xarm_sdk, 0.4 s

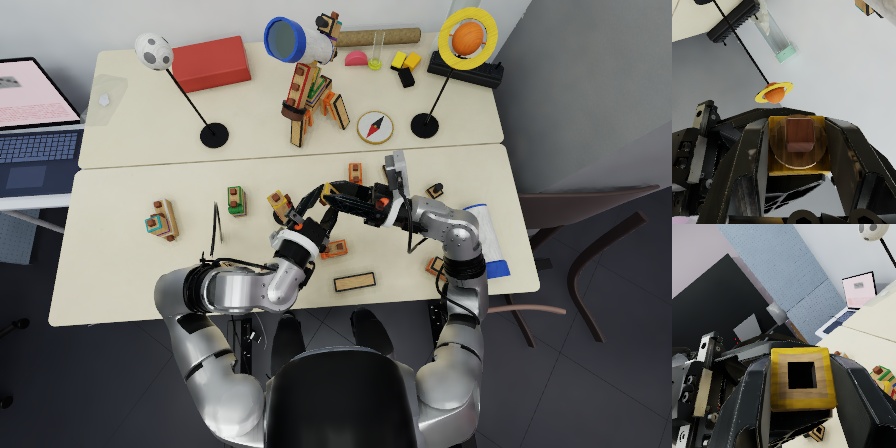R 310 -1 269, 27 95 16, 79 -12 -60, 31. L 307 6 258, 86 -46 -23, 51 68 53, 31. Camera 138 0 703, 27 -1 -96, -5 -100 0
right.set_servo_cartesian([309.7, -1.1, 269.3, -75.0, -51.6, -27.6])
right.set_gripper_position(320)
left.set_servo_cartesian([307.4, 5.9, 258.4, 113.3, 55.0, 81.0])
left.set_gripper_position(318)

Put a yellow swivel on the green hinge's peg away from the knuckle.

right.set_servo_cartesian([309.9, -1.1, 269.1, -75.0, -51.6, -27.6])
right.set_gripper_position(492)
left.set_servo_cartesian([307.4, 5.6, 259.0, 113.0, 55.0, 80.8])
left.set_gripper_position(206)
